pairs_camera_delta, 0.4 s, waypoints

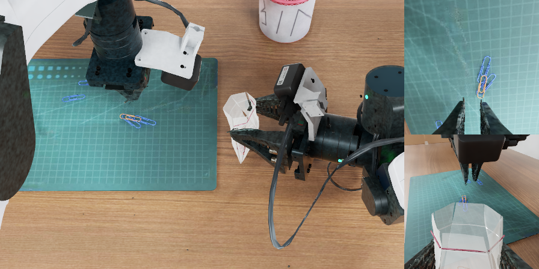R 58 -17 752, -91 -20 36, 36 -80 48, 48. L -92 -61 791, 7 50 86, -12 86 -49, 14. Camera 715, -3 -50 -87

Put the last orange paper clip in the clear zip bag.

R: position x=+0 y=+0 z=+0 rotation rx=+0.0 ry=+0.1 rz=+0.1 grip=-5 | L: position x=-5 y=+16 z=+13 rotation rx=-0.7 ry=+0.3 rz=+5.9 grip=-1
